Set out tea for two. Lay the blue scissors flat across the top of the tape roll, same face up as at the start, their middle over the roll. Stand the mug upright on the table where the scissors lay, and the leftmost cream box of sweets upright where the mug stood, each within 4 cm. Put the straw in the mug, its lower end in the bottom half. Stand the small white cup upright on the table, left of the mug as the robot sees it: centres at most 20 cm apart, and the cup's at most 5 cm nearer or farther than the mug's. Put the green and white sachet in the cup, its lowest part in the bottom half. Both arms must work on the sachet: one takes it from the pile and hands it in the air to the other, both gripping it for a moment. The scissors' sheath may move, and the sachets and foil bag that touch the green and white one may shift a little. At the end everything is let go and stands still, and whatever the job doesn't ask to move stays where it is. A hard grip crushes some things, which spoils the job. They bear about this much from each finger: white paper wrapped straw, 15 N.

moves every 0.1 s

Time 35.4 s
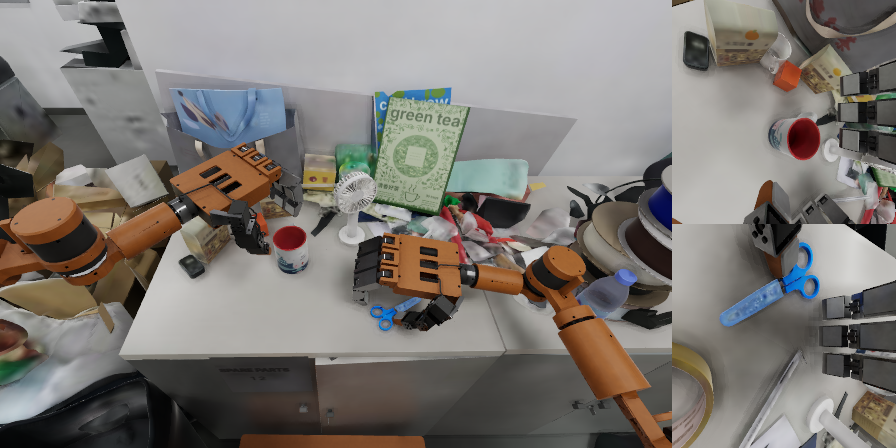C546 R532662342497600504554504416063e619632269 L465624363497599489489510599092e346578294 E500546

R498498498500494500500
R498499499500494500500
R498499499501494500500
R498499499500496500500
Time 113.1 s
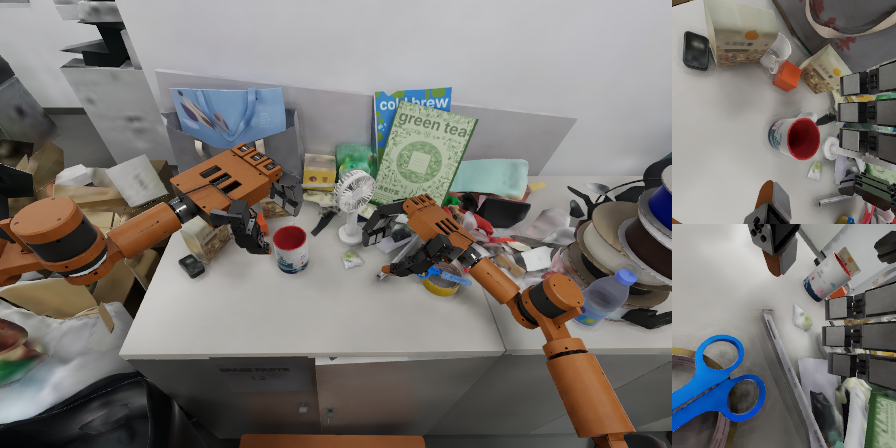C546 R531649365449581470501466406067e606638255 L465624363497599490489510599092e346578294 E500546

R489500493
R489499494
R490499494500499500500
R491499495
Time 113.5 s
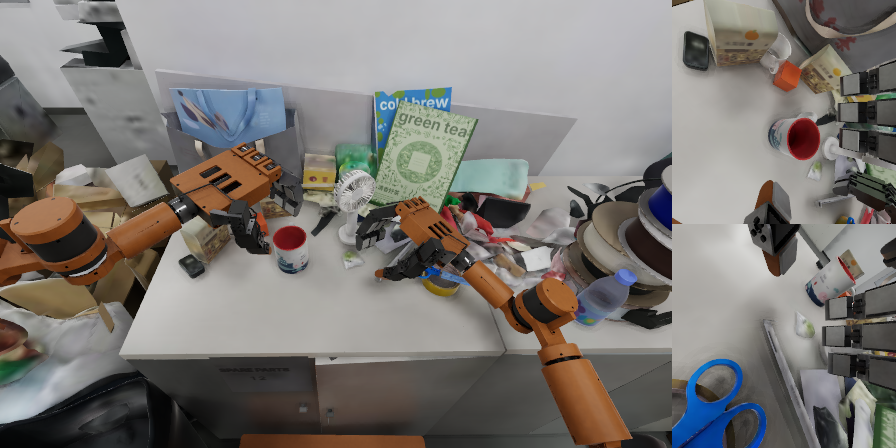C546 R526649363450581470501466406067e605639253 L465624363497599490489510599092e346578294 E500546

R492499495
R493499496
R494501497
R494502497
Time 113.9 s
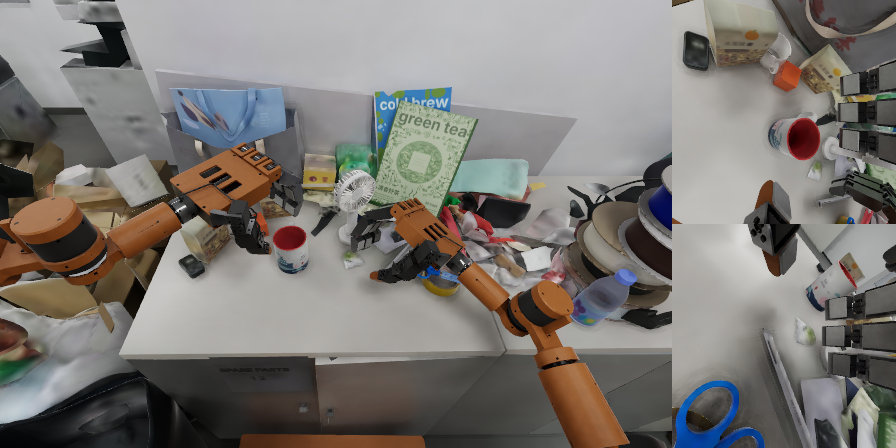C546 R524648361450581470502466406067e603639252 L465624363497599490489510599092e346578294 E500546

R494502497
R495502497
R496502498
R496501498
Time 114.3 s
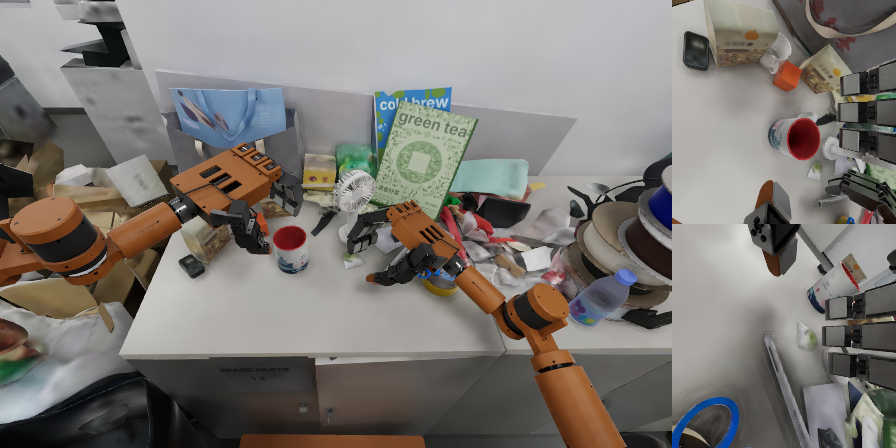C546 R522649360450581470502466406067e602640251 L465624363497599490489510599092e346578294 E500546

R496501498
R497502498
R497502499
R497501499
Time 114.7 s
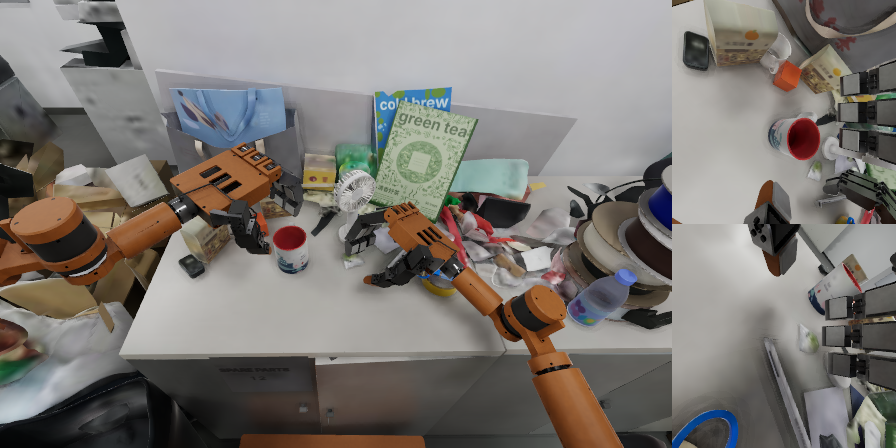C546 R520649359450581470502466406067e601640250 L465624363497599490489510599092e346578294 E500546

R498500499
R498501499
R498501499
R498501499
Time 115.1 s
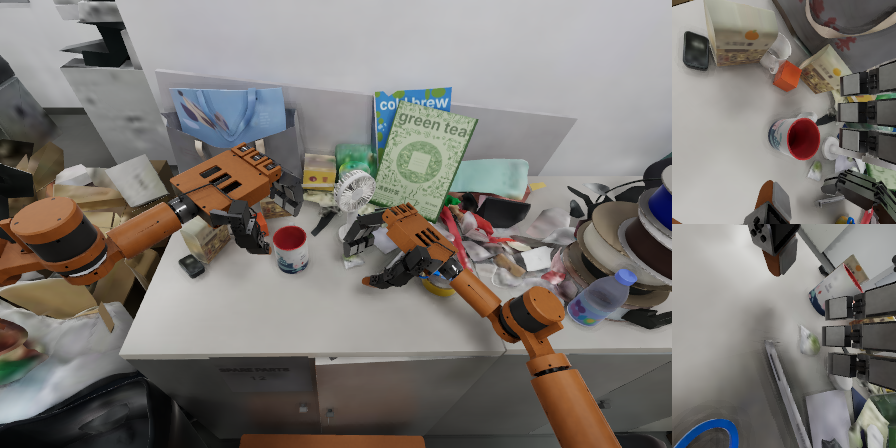C546 R519650358450581470502466406067e601640250 L465624363497599490489510599092e346578294 E500546

R498501499
R498501499
R498501499
R497501499
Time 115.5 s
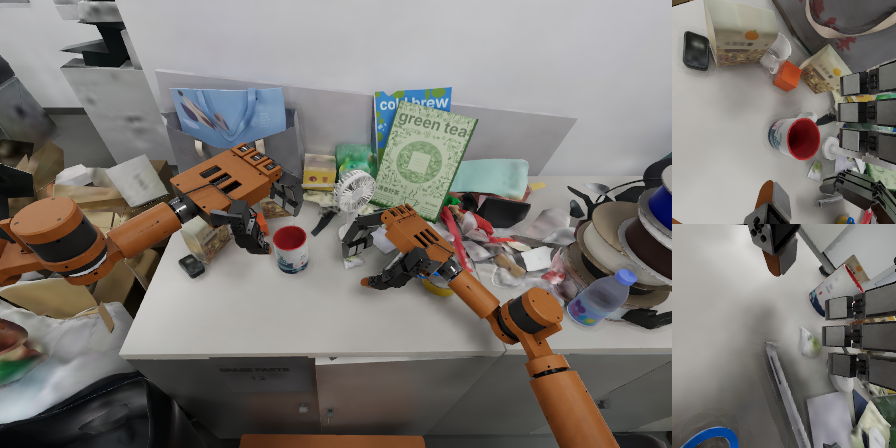C546 R519650358450581470502466406067e600640249 L465624363497599490489510599092e346578294 E500546

R497501500
R498501499
R499501499
hold
